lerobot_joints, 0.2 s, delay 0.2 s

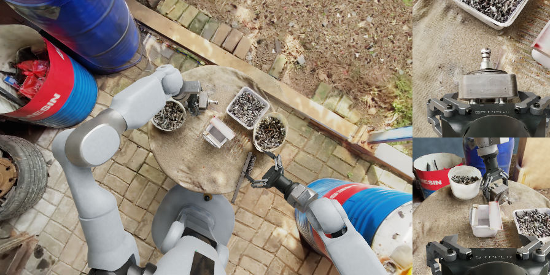R joints -119 -42 70 114 90 -9 -23, 444 -17 199, 21 76 -61, 96 -27 0, 101. L joints 131 57 -46 -72 -87 7 43, 585 264 21, 15 -35 -93, -92 -39 0, 100. Camera 388 136 1047, 6 4 -100, 45 -89 -1
{"right_j1.pos": -119.2, "right_j2.pos": -41.7, "right_j3.pos": 70.5, "right_j4.pos": 113.7, "right_j5.pos": 89.8, "right_j6.pos": -9.0, "right_j7.pos": -22.6, "right_grip.pos": 99, "left_j1.pos": 131.4, "left_j2.pos": 57.0, "left_j3.pos": -45.7, "left_j4.pos": -72.0, "left_j5.pos": -86.7, "left_j6.pos": 7.1, "left_j7.pos": 42.8, "left_grip.pos": 98}

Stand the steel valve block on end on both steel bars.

{"right_j1.pos": -119.2, "right_j2.pos": -41.7, "right_j3.pos": 70.5, "right_j4.pos": 113.7, "right_j5.pos": 89.8, "right_j6.pos": -9.0, "right_j7.pos": -22.6, "right_grip.pos": 100, "left_j1.pos": 131.5, "left_j2.pos": 57.0, "left_j3.pos": -45.7, "left_j4.pos": -72.0, "left_j5.pos": -86.7, "left_j6.pos": 7.0, "left_j7.pos": 42.4, "left_grip.pos": 56}
